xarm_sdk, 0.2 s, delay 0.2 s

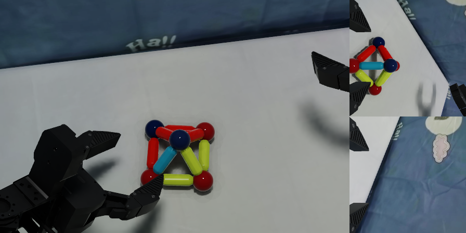R 471 -315 132, 78 26 -57, 31 -95 -1, 90. L 389 23 77, 39 -68 -62, -86 -50 1, 88. Camera 147 34 761, 39 -11 -91, -27 -96 0
right.set_servo_cartesian([471.2, -314.5, 131.8, -179.1, -55.4, 17.2])
right.set_gripper_position(711)
left.set_servo_cartesian([389.1, 23.1, 77.4, 178.9, -51.9, -59.0])
left.set_gripper_position(691)

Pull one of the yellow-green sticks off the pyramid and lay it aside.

right.set_servo_cartesian([446.1, -256.7, 122.9, -174.0, -55.6, 15.7])
right.set_gripper_position(239)
left.set_servo_cartesian([389.3, 22.9, 77.2, 178.6, -52.2, -58.8])
left.set_gripper_position(233)
